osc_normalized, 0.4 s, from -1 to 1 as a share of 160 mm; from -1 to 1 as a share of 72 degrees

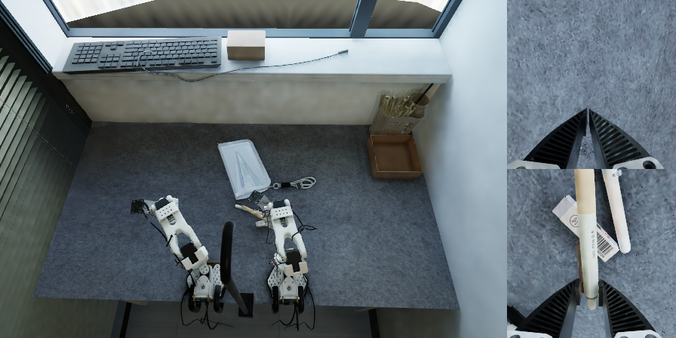R 145 -91 49, 2 -1 -100, 86 -51 2, 10. L 167 223 79, 21 12 -97, 98 1 21, 0. Camera -154 -37 927, 48 2 -88, 1 -100 -2

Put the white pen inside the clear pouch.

[-0.048, 0.062, 0.005, 0.009, -0.007, -0.420, 1.00, -0.004, 0.000, -0.005, 0.000, 0.000, 0.000, 1.00]
